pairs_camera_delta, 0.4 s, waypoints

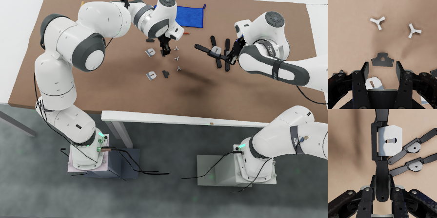R 306 -239 1139, -20 19 96, 44 -86 26, 24. L -2 -319 1295, -5 35 94, 27 91 -32, 53. Camera 1114, 1 -37 -93

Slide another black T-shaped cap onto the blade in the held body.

R: position x=-1 y=-1 z=+0 rotation rx=-0.1 ry=+0.1 rz=+0.0 grip=-24 | L: position x=+14 y=+5 z=+23 rotation rx=-1.1 ry=+2.4 rz=-0.3 grip=+1
